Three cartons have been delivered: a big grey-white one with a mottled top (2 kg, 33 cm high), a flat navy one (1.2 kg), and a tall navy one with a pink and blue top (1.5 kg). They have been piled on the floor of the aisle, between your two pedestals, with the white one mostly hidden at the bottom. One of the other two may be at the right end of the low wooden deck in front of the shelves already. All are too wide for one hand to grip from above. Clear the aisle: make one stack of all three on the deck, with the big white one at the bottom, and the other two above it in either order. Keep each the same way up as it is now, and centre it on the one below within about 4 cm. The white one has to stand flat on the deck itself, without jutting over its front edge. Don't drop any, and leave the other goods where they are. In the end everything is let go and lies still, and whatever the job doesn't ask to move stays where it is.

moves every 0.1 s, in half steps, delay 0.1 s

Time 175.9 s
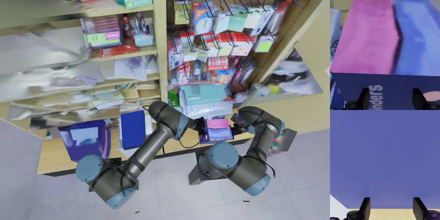C562 R623882385414550493492500600060 L580842381567574504506500400060

R508492501502500504500 L518486502500500496500
R508490501 L518486502
R510488503500498504500 L520484502
R510488503 L518488500
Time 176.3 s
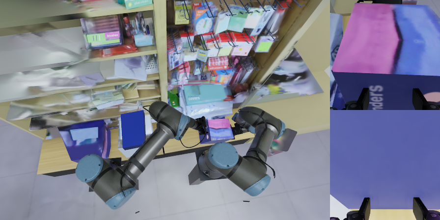C562 R624880385413548493492499600060 L582840381568573504506500400060

R500500500500500500500 L500500500
R500500500500500500500 L500500500
L482510498
R498504502 L482510496
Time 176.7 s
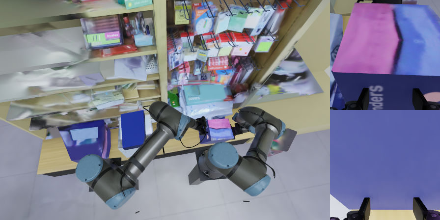C562 R625880385413548493491499600060 L582840381568573504506500400060

R496508500 L486508498
R498506502 L496502500
hold
hold
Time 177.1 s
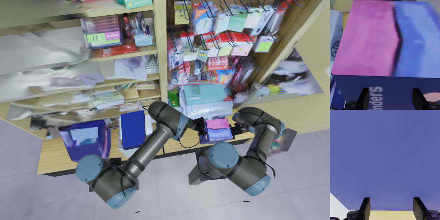C562 R624880385412548492491500600060 L580841381569573504506500400060

hold
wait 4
L496500500500500502500
L494502499
L488504499
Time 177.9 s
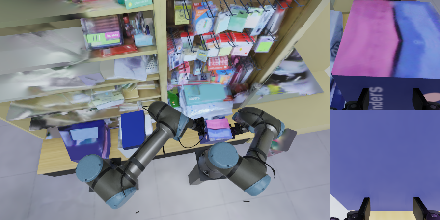C562 R624880385412548492491500600060 L580842381568573504506499400060

L488502501
R502500500 L484504498500500502500
L484506498
L482506498
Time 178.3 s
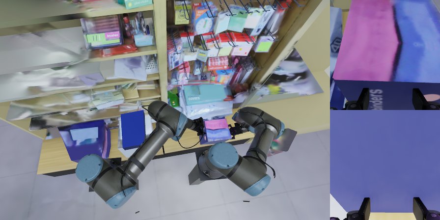C562 R624880385412548492491500600060 L577843380568574503506499400060

R502500498 L484504502502500502500
L480510500
L480512500
L480518500500500502500
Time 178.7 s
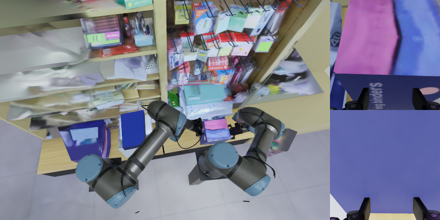C562 R625880385412548492491500600060 L574844380567574504506500400060

R502498500 L482528496
L488524499
R500496500500500498500 L494524501
R502496502 L496526502
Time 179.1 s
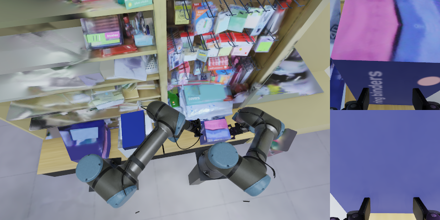C562 R625880385412548492491500600060 L572848380566575503505500400060

R502494502500500496500 L496534500
R504494504 L496526500
R502494502 L498526500500500502500
R504494504500500496500 L498528500
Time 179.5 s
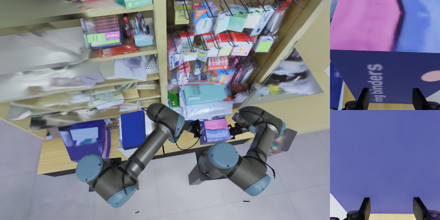C562 R624880384413549492491500600060 L572852380566575504505500400060

R502492502 L496536500
R504492504 L496532498
R504494504 L498532498
R504494504500500496500 L498532500500500502500
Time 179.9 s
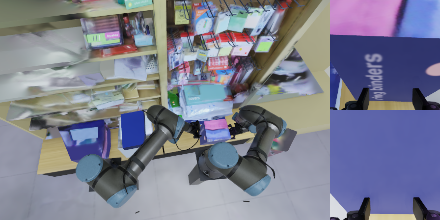C562 R625879384414550492491500600060 L572858380566575504505500400060

R502494502 L498530498
R502492502 L498526498
R504494502 L498524498
R504494504 L500518498
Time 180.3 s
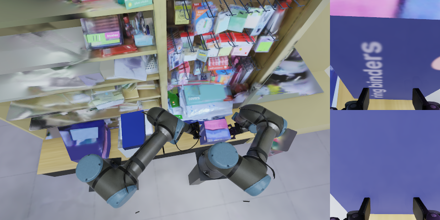C562 R625878384415552492491500600060 L571863380565576504505500400060

R502496504 L502510498
R502496504 L506502499
R502496504 L506500499
R502496502 L506498499
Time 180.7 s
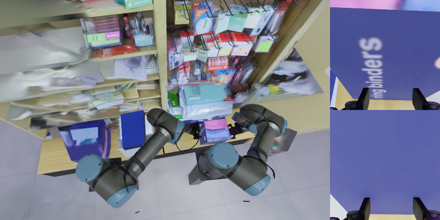C562 R625878384415552492491500600060 L572864380565576504505500400060

R502496502500502498500 L506496501
R502492500 L510490501
R504490500 L512484503500500498500
R506490501 L514480504500500496500
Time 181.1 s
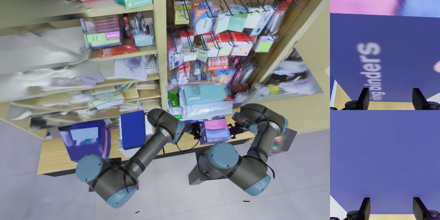C562 R625877385415553493492500600060 L573863380565576503505500400060

R506492501500498498500 L512480501
R506492499 L514478502500500496500
R506490499 L514478502501500494500
R508490499 L514478502501500494500
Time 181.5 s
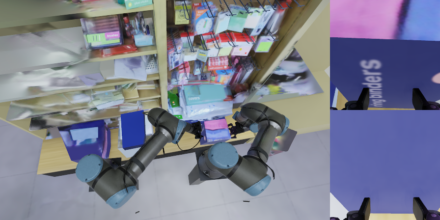C562 R626875385416553492491500600060 L576860380567574503505500400060

R508488499 L516478502499500494500
R512486499500500498500 L518474504499500494500
R514484502 L524470503501500492500
R516484500 L526468505501500492500
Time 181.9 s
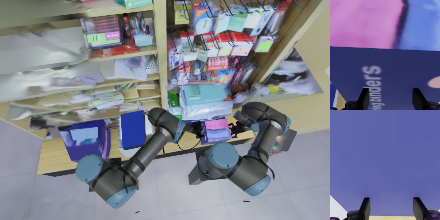C562 R628873385416554492491500600060 L578857380569572503505499400060

R516486500 L526470503501500492500
R516484500 L526468505501500492500
R516484500502500498500 L526468505501500492500
R516484502 L526468505501500492500
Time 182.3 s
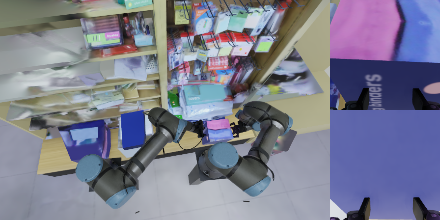C562 R630870385416554493491500600060 L582852381573569503505499400060

R514484500 L526468505501500492500
R514484500 L526466505501500492500
R516484500 L526466505501500492500
R516486500 L526466503501500492500
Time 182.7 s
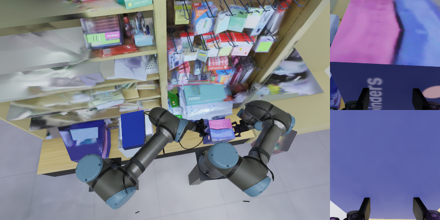C562 R633868386417555493491499600060 L586848381576565503505499400060

R518484500 L526468503501500492500
R518484500500498498500 L526470503501500494500
R518486500 L528472505501500494500
R520488502 L528472505
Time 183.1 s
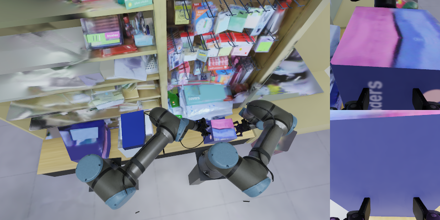C562 R636865386417555493491499600060 L590843381578562503506498400060

R520488500 L528474505
R522488502 L528476503
R520488500500500498500 L530476503
R522488502 L530476503
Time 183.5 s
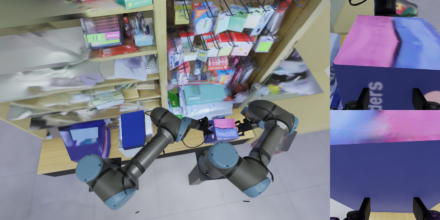C562 R639863386417555492490499600060 L594839382579561503505498400060

R522488500 L528476503500500498500
R522490500 L528476505
R520490500502500498500 L528476505
R520490500 L530476503
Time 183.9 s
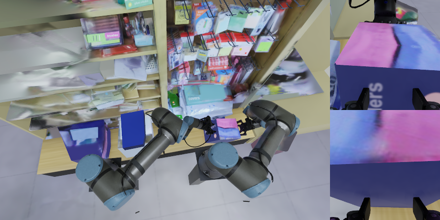C562 R643861386417556493490499600060 L599836382579561503505498400060

R520490500 L530476503
R520494500 L530478503
R518496500 L528480503
R516500500 L528480503
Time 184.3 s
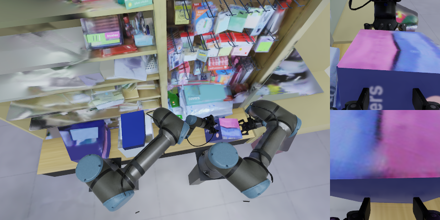C562 R647859387418557493491498600060 L604833382579561503505498400060

R514504498 L530482503
R514506498 L532482505500498502500
R513506495500498502500 L530482505
R513506495 L528484503
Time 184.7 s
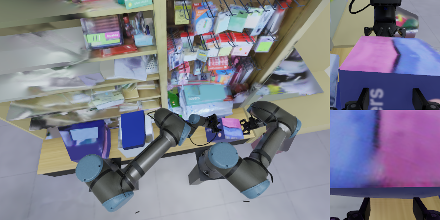C562 R650859387418557493490498600060 L609830383579561504506498400060

R513504495 L528482503
R508504497 L520488502
R506504497 L518490502500500502500
R506506497 L520490502
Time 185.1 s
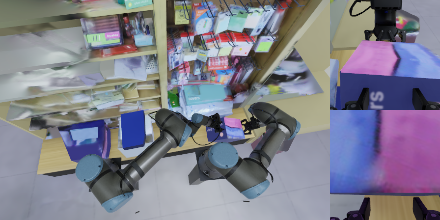C562 R653859388418556493490498599060 L613828383579561504506498400060

R507506495500500502500 L520490502
R507508495 L518490502500500502500
R504508496 L516494502
R504506496 L516492502
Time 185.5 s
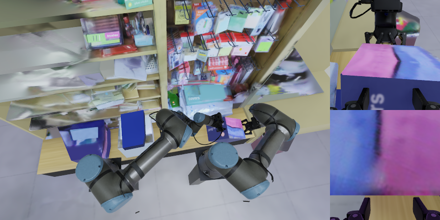C562 R654859388417556493490498599060 L616827384578563503506498400060

R502506496 L516492502
R502508496500500502500 L514496500500500502500
R502508496 L514496500
R502508496 L510500499
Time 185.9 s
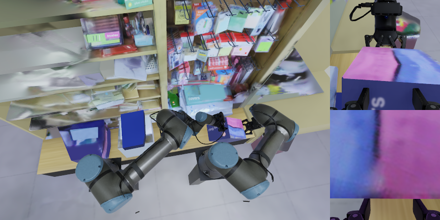C562 R655860388417555493490498599060 L619825384578563503506498400060

R502506496 L510498501500500502500
R500508496 L510500499
R501506494500500502500 L508500499
R498506496 L508498499500500502500
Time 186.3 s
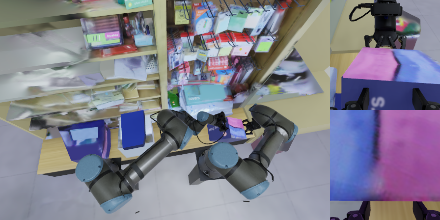C562 R656860388417555493490498599060 L621825384577564503506498400060

R500506496 L506500499
R498506496 L504502498
R498506496 L500498500
R496504496 L496498500
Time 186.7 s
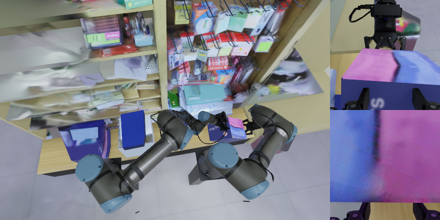C562 R656861388417555493490498599060 L622824384576564503506498400060

R496504496 L494498499
R498504496 L496494504
R498504498 L496494504500500502500
R498504498 L494494501
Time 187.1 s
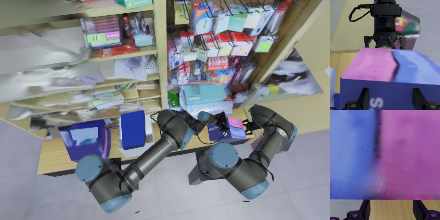C562 R656861388417555493490498599060 L621825384576565503506498400060

R498502498 L496494502
L496494502
L496494504
L494494503
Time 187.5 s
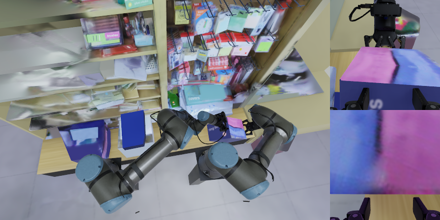C562 R656861387416555493490498599060 L620824383576565503506497400060

L494496503
L498496504
L500496502
L500496502
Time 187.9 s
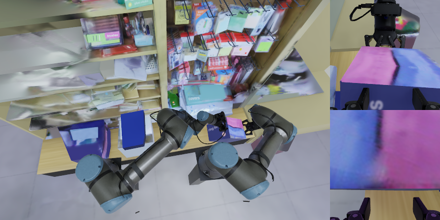C562 R656861387416555493490498599060 L620824383576565503506497400060

L500496502
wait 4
R502500498
L502500500
R504498498 L506500501
R506498501 L508500501
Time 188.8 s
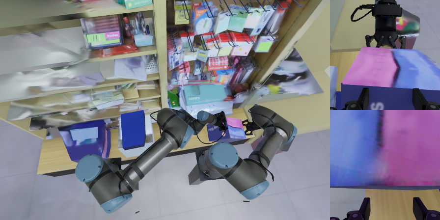C562 R656861387416555493490498599060 L620823384576565503506498400060

R510496499500500498500 L510502497
R512496499500502496500 L513506495
R514494498501502494500 L515506496502502500500
R518490502501502494500 L515506496
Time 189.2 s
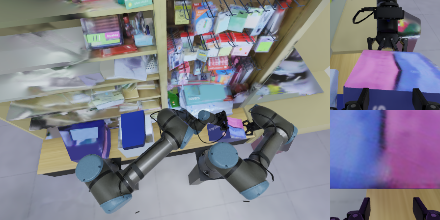C562 R658861387417555493490498600060 L622823385576565503506498400060

R518490502503500494500 L513506493
R518490502503500494500 L513506493
R518492502 L513506495
R518492502501502494500 L515504496
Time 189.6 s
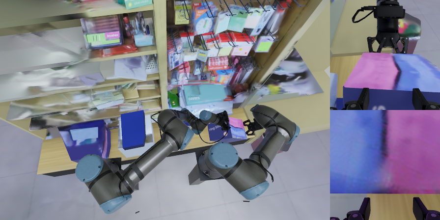C562 R660860386419558494491497600060 L625822385576565503505499400060

R516494502 L515506496
R512494499 L513506495
R512494503 L511506495
R510496501 L511506495
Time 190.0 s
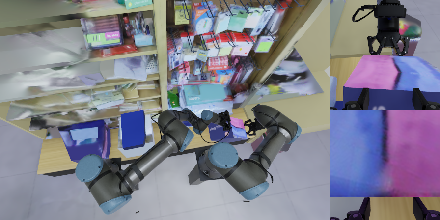C562 R663860386420560495492497600060 L627822385576565503505499400060

R510498501 L513506495
R508500499 L513506495
R506502501 L511506495
R506502501 L511506495
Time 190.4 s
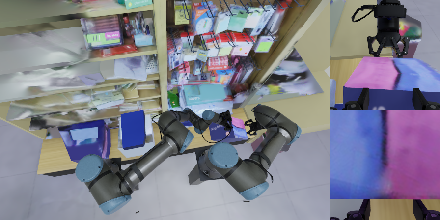C562 R664859387420560495492497600060 L629822385576565503505499400060

L507506495
L507506495
R502500500 L504506496
R502502500 L506506497
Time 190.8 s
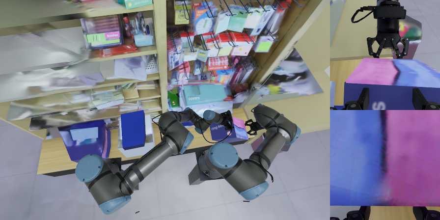C562 R665859387420560495492497600060 L631822385576565503505499400060

R504502500 L505506494
R504502498 L505506494
L505506494
R502502500 L502504496
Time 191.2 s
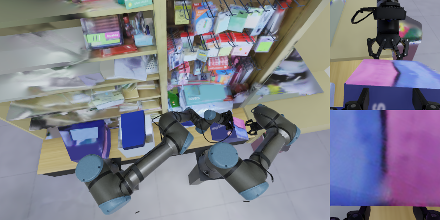C562 R665860387420560495492497600060 L632822385576565503505499400060

R502502500 L499504494
L494504495
L496500498
L496498498
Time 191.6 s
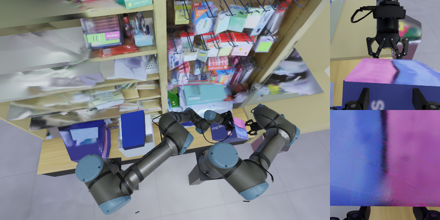C562 R666860387420560495492497600060 L632822385576565503505499400060

L494500499
L494500499
hold
L496500498
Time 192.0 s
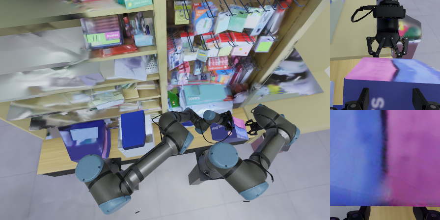C562 R666860387420560495492497600060 L631822384576565503505499400060

L496500498
L494500499
hold
L496498500
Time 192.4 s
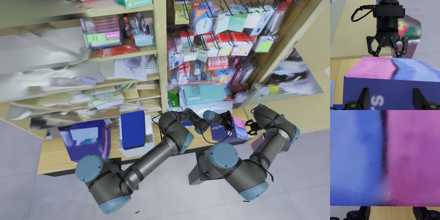C562 R666860387420560495492497600060 L630822384576565503505499400060

hold
hold
hold
hold
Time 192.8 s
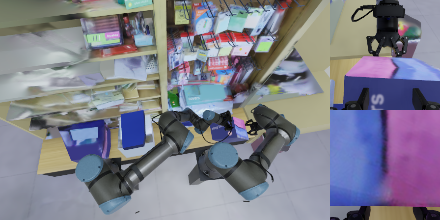C562 R666860387420560495492497600060 L630822384576565503505499400060

hold
L475524503
L413582506502502502500
L337648504501502506500
L288682487499500508500
L294660471499500506500
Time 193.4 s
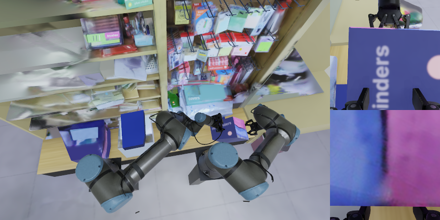C562 R666860387420560495492497600060 L611838385575566503504500400060

L352606470
L428550480
L481516492
L496506496
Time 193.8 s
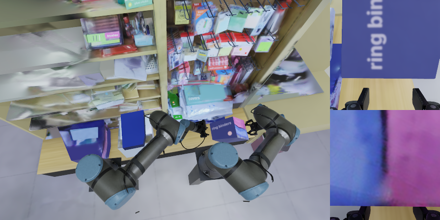C562 R666860387420560495492497600060 L588855382574568503504500400060

L496506496
L498506496
L498506496
L498504496
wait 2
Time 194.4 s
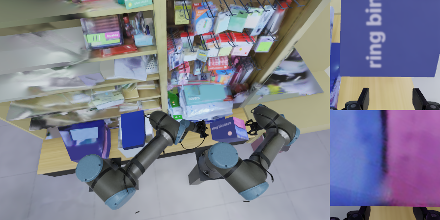C562 R666860387420560495492497600060 L587856381573568503504500400060

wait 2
L502502500
L502502500
L506508501
L508512499498500498500
L514518500498500496500
L516522500499500494500
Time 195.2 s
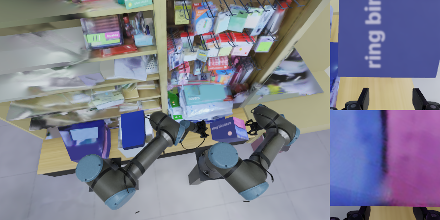C562 R666860387420560495492497600060 L589857381574567503504499400060

L518524500501500494500
L520526500
L516518498500500496500
L516518500
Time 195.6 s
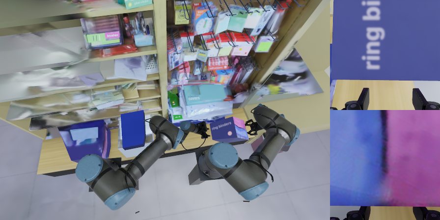C562 R666860387420560495492497600060 L592861381576565503504499400060

L518518500
L516514502
L512514499500500498500
L512512501
